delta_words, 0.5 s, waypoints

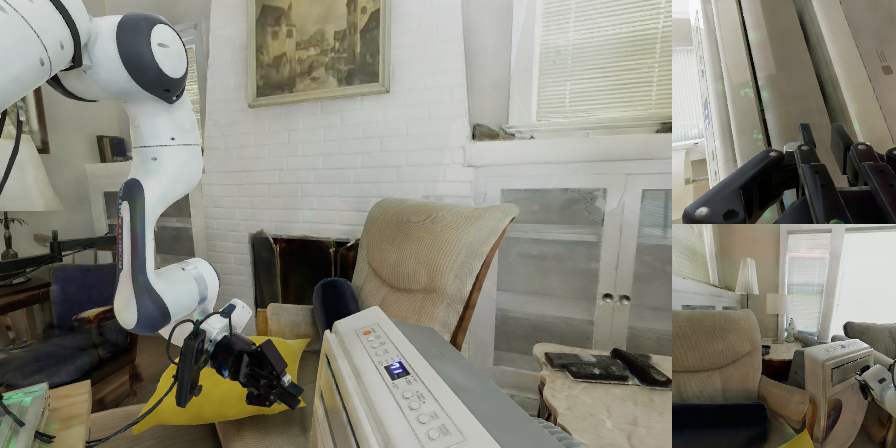R -76 376 548, 84 30 -44, -25 95 16, 20. Camera 532, 0 14 99, 100 1 0

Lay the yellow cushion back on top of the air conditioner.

R left 65 up 22 away 52 tipnear 1 ccw 10 tipleft 6 open 16
